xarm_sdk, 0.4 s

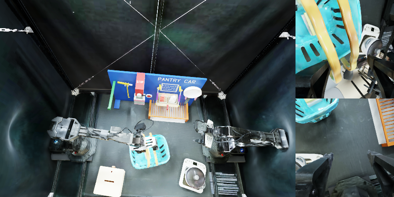R 34 -260 244, 14 55 -83, 97 -26 -1, 60. L -55 -2 237, -3 -53 -85, 9 -85 52, 60. Camera -231 66 1244, 45 -4 -89, 1 -100 5
right.set_servo_cartesian([33.7, -259.6, 244.1, -179.6, -34.3, 74.8])
right.set_gripper_position(830)
left.set_servo_cartesian([-54.9, -2.0, 236.8, 148.5, 4.1, 3.9])
left.set_gripper_position(839)

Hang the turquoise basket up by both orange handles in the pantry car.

right.set_servo_cartesian([33.6, -259.6, 244.2, -179.6, -34.3, 74.9])
right.set_gripper_position(829)
left.set_servo_cartesian([-58.7, -3.1, 225.2, 164.2, -5.0, 8.8])
left.set_gripper_position(850)
